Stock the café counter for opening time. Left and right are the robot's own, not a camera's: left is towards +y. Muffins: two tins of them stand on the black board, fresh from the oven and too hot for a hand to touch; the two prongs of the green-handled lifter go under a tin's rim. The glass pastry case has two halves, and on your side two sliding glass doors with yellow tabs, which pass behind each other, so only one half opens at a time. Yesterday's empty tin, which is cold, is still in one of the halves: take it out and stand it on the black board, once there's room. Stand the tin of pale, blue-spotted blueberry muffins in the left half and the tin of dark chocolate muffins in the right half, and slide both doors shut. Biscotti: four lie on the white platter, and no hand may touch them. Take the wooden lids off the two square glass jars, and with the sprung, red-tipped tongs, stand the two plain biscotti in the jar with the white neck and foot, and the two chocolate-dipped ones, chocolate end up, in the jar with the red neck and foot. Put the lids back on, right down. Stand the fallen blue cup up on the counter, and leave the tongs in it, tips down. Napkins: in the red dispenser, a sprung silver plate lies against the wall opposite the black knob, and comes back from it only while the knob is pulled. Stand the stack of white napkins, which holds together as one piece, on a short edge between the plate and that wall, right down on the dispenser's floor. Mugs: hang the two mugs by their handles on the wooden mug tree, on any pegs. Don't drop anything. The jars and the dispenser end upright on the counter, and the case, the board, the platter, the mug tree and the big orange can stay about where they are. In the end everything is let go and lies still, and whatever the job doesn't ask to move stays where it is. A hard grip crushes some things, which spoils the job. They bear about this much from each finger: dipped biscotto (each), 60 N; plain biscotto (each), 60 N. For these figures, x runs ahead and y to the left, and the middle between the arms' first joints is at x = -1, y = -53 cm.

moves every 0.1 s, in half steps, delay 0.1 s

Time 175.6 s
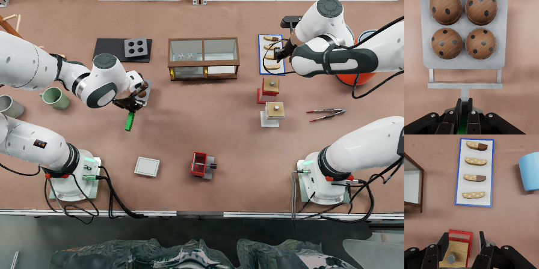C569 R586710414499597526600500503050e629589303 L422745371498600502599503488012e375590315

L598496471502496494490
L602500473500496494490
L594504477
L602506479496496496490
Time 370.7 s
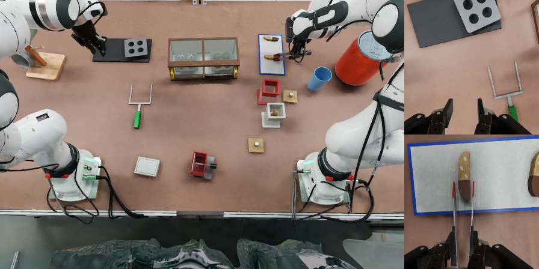C569 R614750453495600500508500600032e631610362 L393702417500600500596500473040e385592306

R500500500500502500493
hold
hold
hold
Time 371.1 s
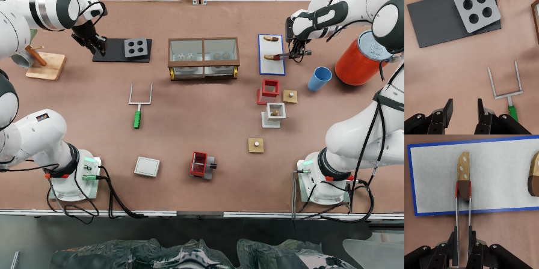C569 R615750453495600500509500600027e630609360 L393702417500600500596500473040e385592306

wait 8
R498472500
R498442498498500500500
R490414486488510500500
R480394470478520500500
R468394460470530500500
R460404458464534500500
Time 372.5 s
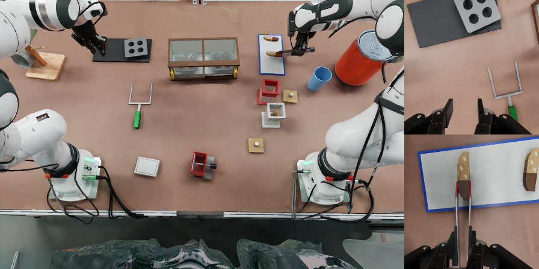C569 R615740450497600495515505599027e629606357 L393702417500600500596500473040e385592306

R455420457462536500500
R458434459460538498500
R460442460460538496500
R460444462460538496500
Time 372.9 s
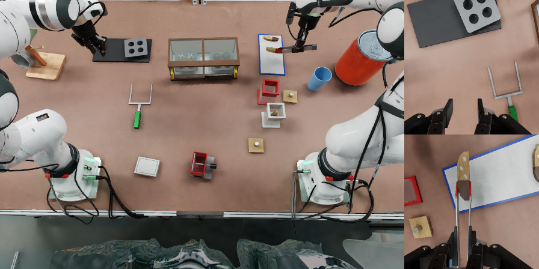C569 R609725441497597476536524590027e627603353 L393702417500600500596500473040e385592306

R458448465460538494500
R458450469460538494500
R458456471458536493500
R458460473458536491500
